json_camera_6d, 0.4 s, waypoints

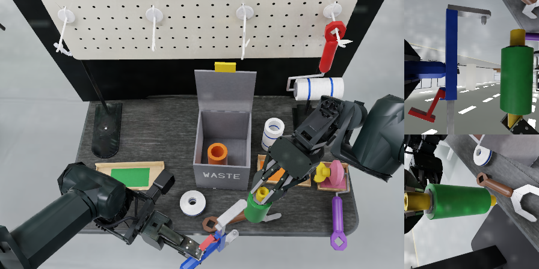R 121 115 685, -53 76 38, 65 65 -39, 23. L -10 246 714, 87 41 -26, -1 -52 -86, 22. Camera 865, -5 -52 -85
{"right": {"position": [0.121, 0.115, 0.685], "rotation": [0.544, -0.045, 0.838, 0.652, 0.651, -0.388], "gripper": 0.023}, "left": {"position": [-0.010, 0.246, 0.714], "rotation": [0.486, -0.752, 0.445, -0.012, -0.515, -0.857], "gripper": 0.022}}

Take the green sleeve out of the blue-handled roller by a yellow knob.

{"right": {"position": [0.129, 0.107, 0.688], "rotation": [0.542, -0.043, 0.839, 0.650, 0.654, -0.387], "gripper": 0.000}, "left": {"position": [-0.010, 0.246, 0.714], "rotation": [0.486, -0.752, 0.445, -0.011, -0.515, -0.857], "gripper": 0.000}}
